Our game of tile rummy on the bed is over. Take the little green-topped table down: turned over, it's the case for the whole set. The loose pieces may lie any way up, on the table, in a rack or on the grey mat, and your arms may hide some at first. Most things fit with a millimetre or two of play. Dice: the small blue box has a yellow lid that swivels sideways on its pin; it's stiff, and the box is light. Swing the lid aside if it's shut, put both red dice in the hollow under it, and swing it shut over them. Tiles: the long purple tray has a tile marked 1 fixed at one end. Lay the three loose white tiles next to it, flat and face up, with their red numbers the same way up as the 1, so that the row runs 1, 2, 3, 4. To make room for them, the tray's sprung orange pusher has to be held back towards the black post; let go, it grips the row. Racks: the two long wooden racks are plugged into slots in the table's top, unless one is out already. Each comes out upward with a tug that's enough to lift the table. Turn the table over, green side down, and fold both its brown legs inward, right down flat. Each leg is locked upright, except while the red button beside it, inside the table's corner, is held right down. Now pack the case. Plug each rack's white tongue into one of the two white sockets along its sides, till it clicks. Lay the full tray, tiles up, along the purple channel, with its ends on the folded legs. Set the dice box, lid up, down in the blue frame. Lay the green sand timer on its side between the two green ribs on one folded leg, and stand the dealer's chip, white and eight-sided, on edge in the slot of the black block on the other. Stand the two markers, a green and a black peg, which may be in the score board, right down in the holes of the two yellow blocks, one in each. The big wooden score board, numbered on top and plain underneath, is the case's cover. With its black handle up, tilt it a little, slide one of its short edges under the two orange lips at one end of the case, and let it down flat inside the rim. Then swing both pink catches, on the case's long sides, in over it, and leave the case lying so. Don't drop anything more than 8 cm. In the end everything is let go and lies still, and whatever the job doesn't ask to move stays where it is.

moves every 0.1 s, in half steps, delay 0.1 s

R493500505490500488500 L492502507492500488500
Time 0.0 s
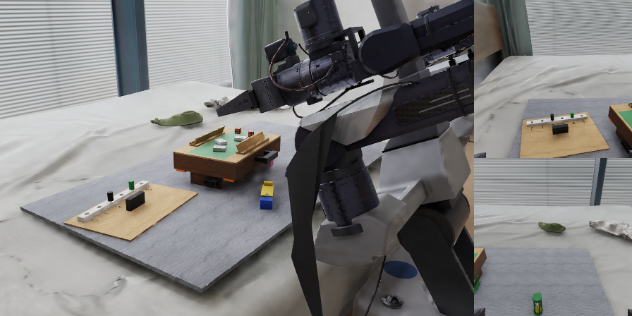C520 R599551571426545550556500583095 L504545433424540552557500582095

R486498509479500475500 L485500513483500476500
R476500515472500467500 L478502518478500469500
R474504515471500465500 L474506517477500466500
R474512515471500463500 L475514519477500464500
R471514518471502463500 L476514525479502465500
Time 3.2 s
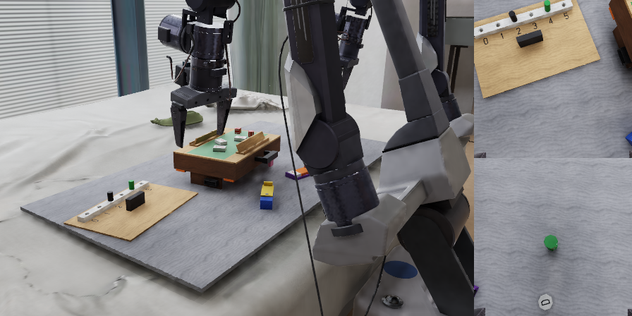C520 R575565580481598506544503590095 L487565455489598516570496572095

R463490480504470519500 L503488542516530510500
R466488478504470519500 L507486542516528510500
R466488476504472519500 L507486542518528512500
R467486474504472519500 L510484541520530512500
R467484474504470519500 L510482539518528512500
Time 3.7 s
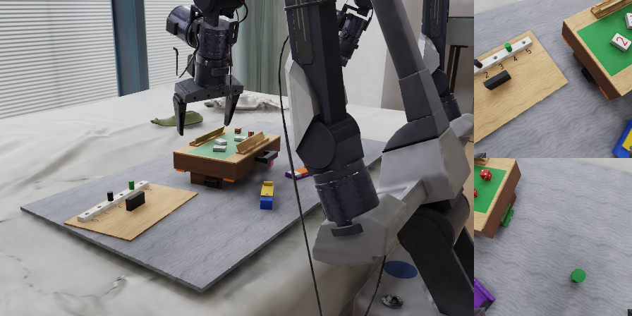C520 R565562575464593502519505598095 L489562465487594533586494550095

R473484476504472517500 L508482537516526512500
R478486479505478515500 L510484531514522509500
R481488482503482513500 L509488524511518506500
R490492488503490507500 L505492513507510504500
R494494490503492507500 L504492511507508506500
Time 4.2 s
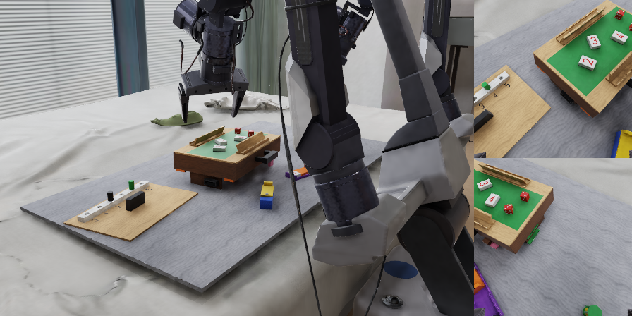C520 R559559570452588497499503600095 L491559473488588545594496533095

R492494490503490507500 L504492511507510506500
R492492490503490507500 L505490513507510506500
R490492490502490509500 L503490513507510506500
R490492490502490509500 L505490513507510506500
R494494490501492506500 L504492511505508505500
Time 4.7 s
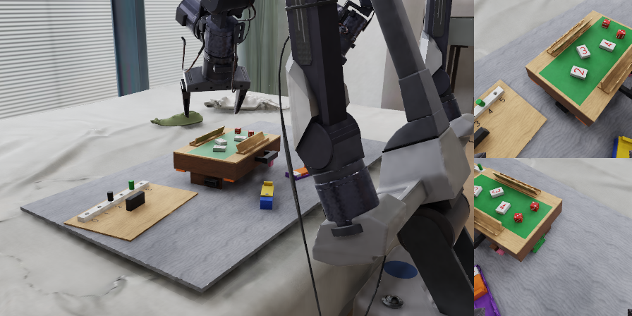C520 R557557568447585495492500600095 L492557475488585551597499525095

R497496493502494502500 L503494507503504503500
hold
hold
hold
hold
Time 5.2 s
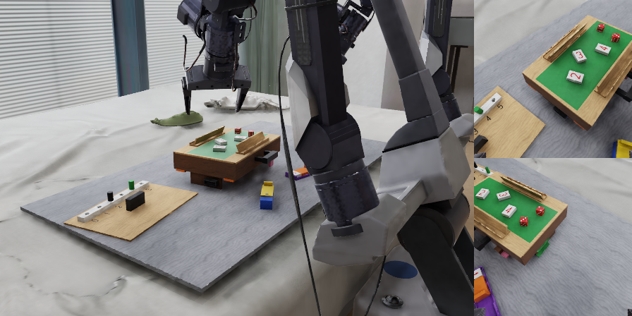C520 R556557567446584494488500599095 L492557477488584552597500523095

hold
hold
hold
R473512492499506496460
R449526483498510491460
R432536473497508487460
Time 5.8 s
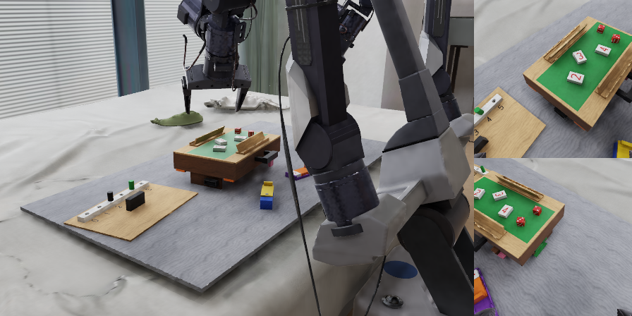C520 R554557567447585496492499600072 L492557477488584553597500523095

R431542471497506485469
R430542473499508485481
R434544473497508485493
R435542471497508485500
R434542473499510484500
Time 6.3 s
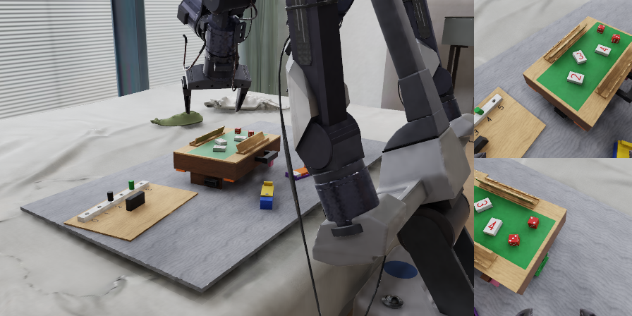C520 R537564562454589500501501600032 L492557477488584553597500523095

R433544471499508484500
R432546473497508485500
R434546473497510485500
R442544475499508485500
R462534479500504490500
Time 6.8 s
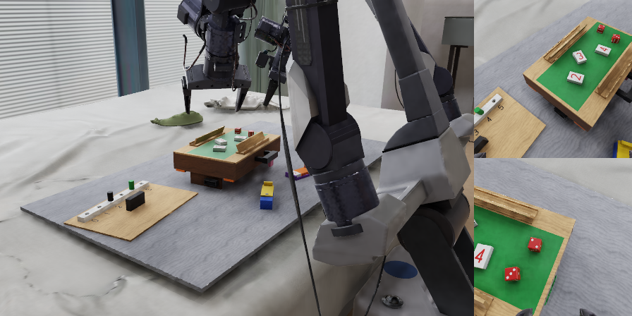C520 R521571557464593503511501599032 L492557477488584553597500523095

R468530485500504490500
R470526487500506492500
R466522486499504494500
R478524487500502492500
R482520490499504494500
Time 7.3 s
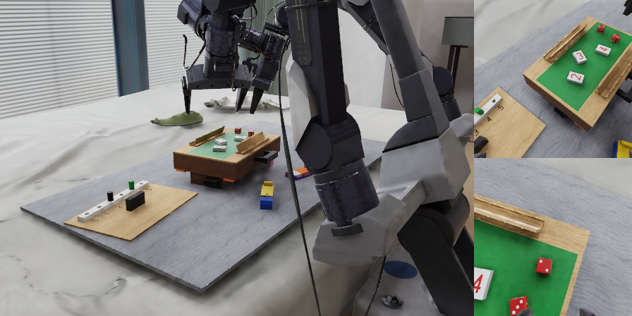C520 R513575554470595504515500599032 L492557477488584553597500523095

R485518493
R485516493
R487514493499502496500
R487514493499504496500
R487514495
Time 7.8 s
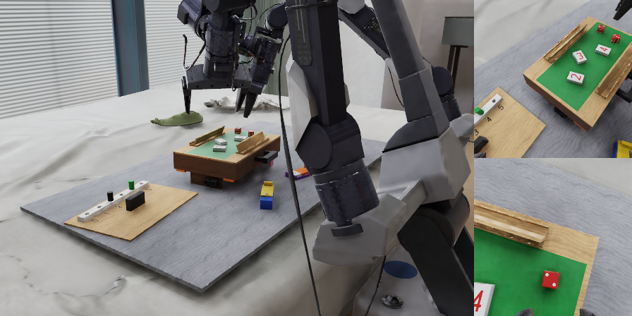C520 R509577553472596504517500598032 L492557477488584553597500523095

R493512494
R499510496
R500506498
R500504500
R500504500
R500506498
R500506498
R500506498
R500506498
R500506498
R500506498
R500506500
R500506500
hold
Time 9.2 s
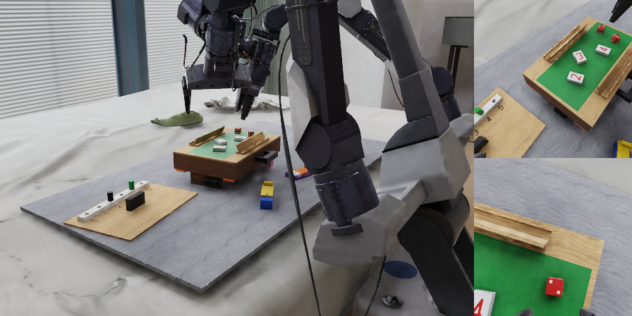C520 R508579552473596505518500598032 L492557477488584553597500523095

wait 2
R491514502500514498500
R483526504500526498500
R479538502501528496500
R483544502501526496500
R487542501500516498500
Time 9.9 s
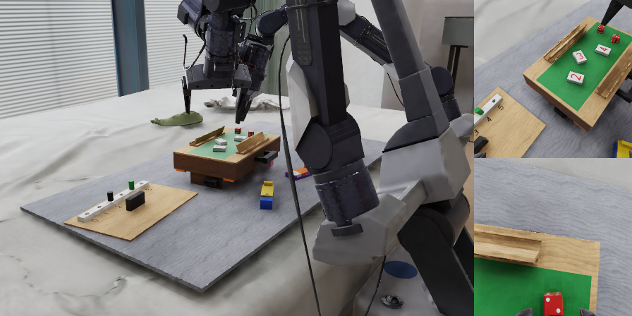C520 R504583553475596509535500594032 L492557477488584553597500523095

R494536501500506498500
R495524503
R497516505
R499508506500500500469
R499504504500500500469
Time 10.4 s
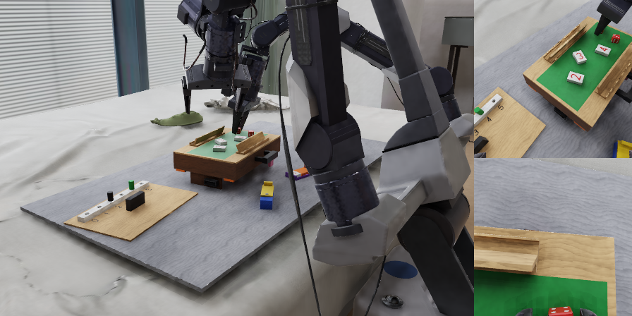C520 R503589552476597510539500592025 L492557477488584553597500523095

R501502504500502500483
R501504504500500498487
R501502504500500500487
R501504504500500500487
R501482504
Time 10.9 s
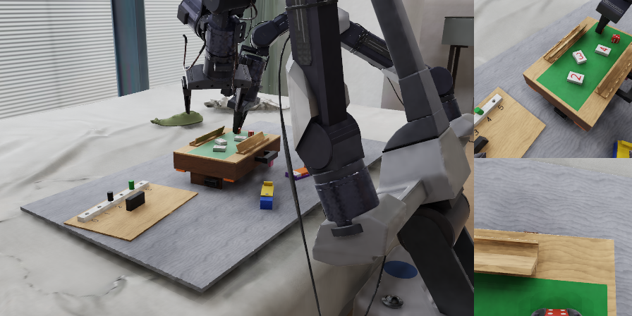C520 R502589552476596510539500592014 L492557477488584553597500523095

R501462504
R522468523500494500490
R540482543502488502490
R547488549502490500490
R547488557500492502490
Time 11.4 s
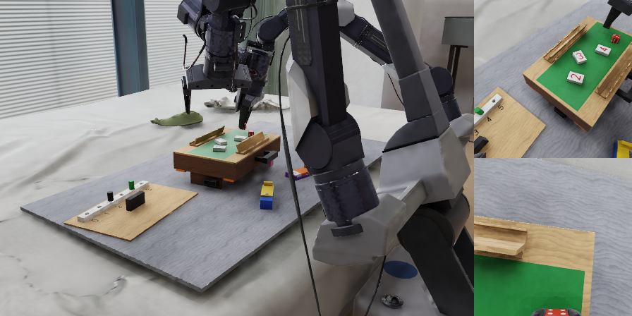C520 R508586556477597509533499594014 L492557477488584553597500523095

R549488556500488502490
R550490554502490500490
R546494553500490502490
R550500554500486502490
R548502551502490500490
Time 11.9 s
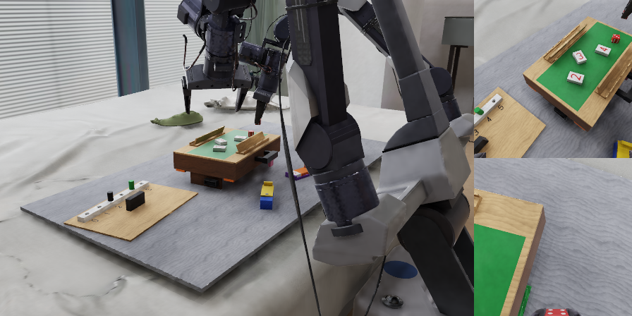C520 R518586567475597505521500598014 L492557477488584553597500523095

R533526536502492500490
R522550523500490502490
R521554517498492500490
R518560510499496496490
R507554504500496498490
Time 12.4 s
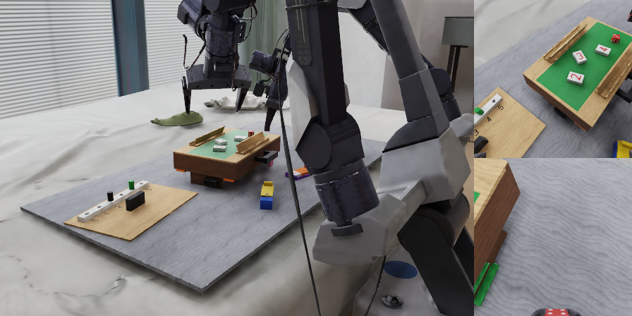C520 R524594574473596504513500599014 L492557477488584553597500523095

R506550499
R510544500501496496490
R506536501
R506522501
R506518501
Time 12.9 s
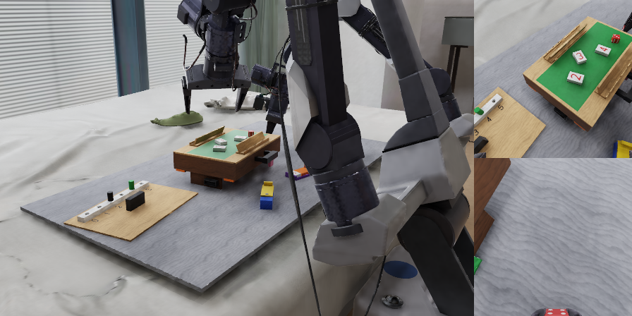C520 R524603574474596504510499599014 L492557477488584553597500523095

R504516501
R504520501
R506520501
R508516502
R506514501
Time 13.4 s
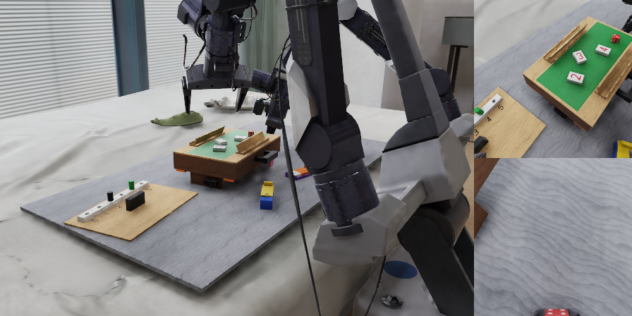C520 R524606574474596504510499599014 L492557477488584553597500523095

R506514501
R504512501
R506508501
R503504503
R503502503
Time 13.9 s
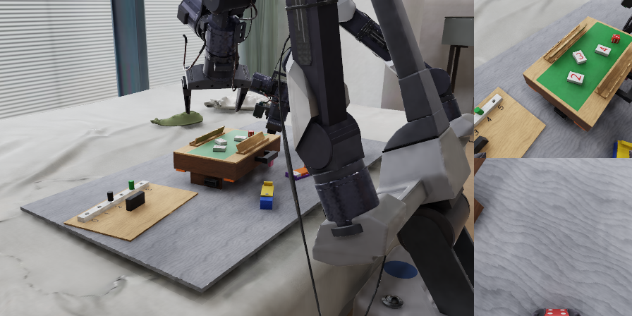C520 R525608574474596503510499599015 L492557477488584553597500523095

R503502503
R503502503
R503502503
R503502503
R503502503
R503502503
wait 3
R502500500500498500514
R502500500500498500511
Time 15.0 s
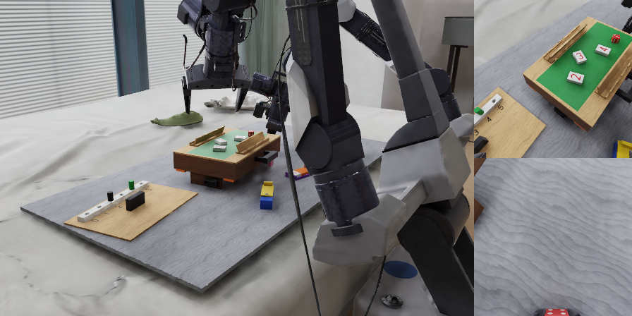C520 R525608574474596503510500600015 L492557477488584553597500523095

R502500500498500500508
R497498497
R497498497
R497498497
R497488497
R499478496
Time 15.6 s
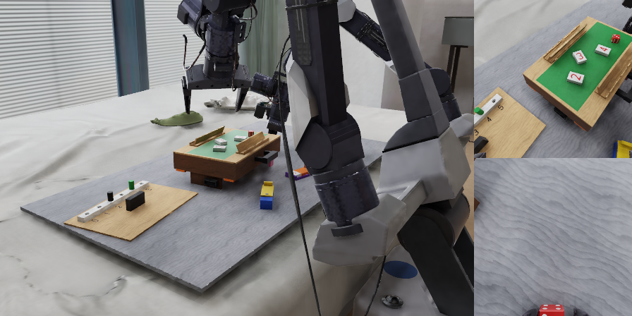C520 R526609575474597503510500600024 L492557477488584553597500523095

R501454496
R501434496
R495408497502498502507
R491392496502496500507
R480386488500494502500
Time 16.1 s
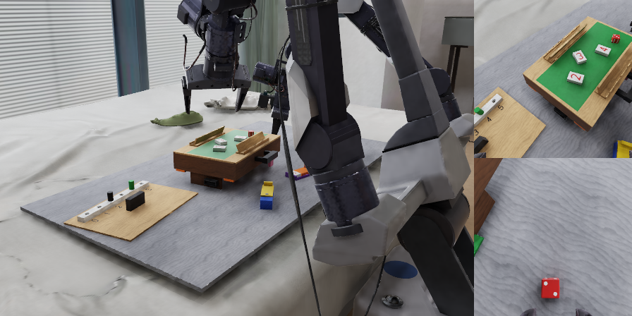C520 R529598575479598502508499600029 L492557477488584553597500523095

R476386480499492504500
R471420455500490502500
R465450435500490500500
R471474434498490498500
R474492431497488495500
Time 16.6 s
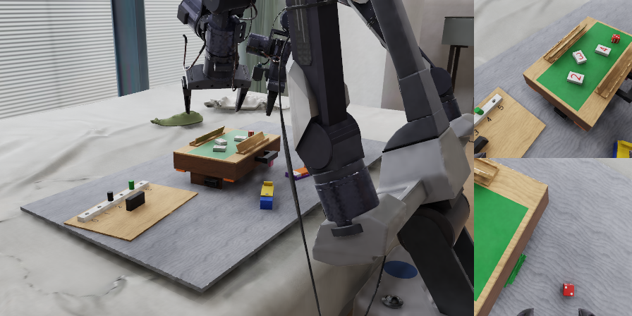C520 R524580568480598502502499600031 L492557477488584553597500523095

R474498431499490496500
R472500430499490496500
R482500453498492498500
R483498464498494498500
R487496464
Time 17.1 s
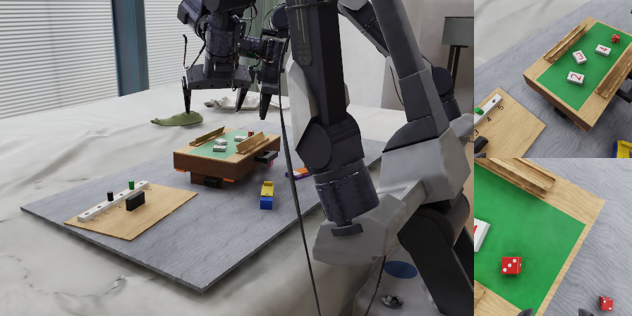C520 R520579555484599500496499600031 L492557477488584553597500523095

R484496462498496500500
R487498464
R488496473
R491496476500496500500
R491494477
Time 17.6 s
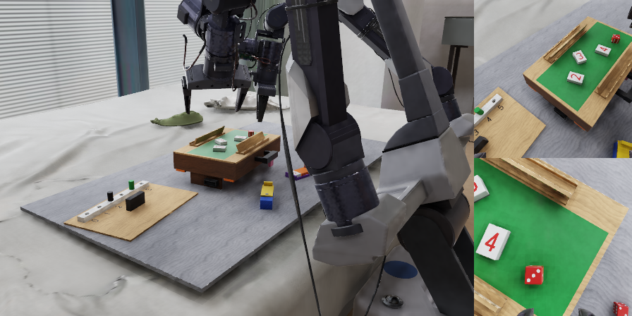C520 R518580550486599500494499600031 L492557477488584553597500523095

R491496477
R491496477498498500500
R494496480
R495496487
R496494489
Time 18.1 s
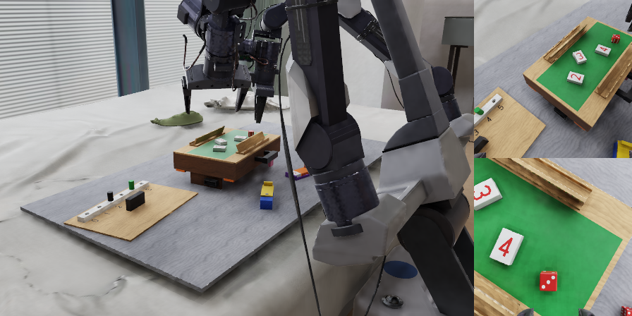C520 R517580547487599500492499600031 L492557477488584553597500523095

R496494491
R495494493
R497494493
R497494493
R497494493
R495494493
R495492493
R497494493
R497494493
R497494493
R497494493
R481518492500494502500
R466542488500490502500
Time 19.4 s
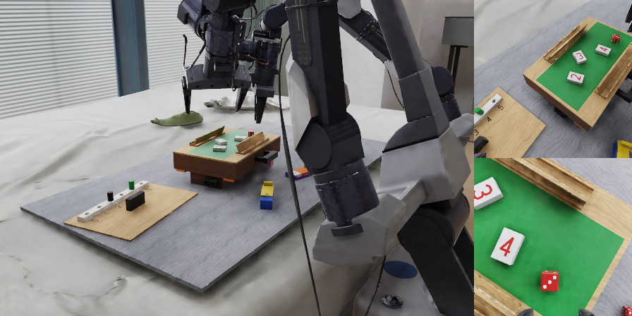C520 R516580547487599500492499600031 L492557477488584553597500523095

R472550488500494500500
R485546493
R493526496
R493510496
R495500497498500502470
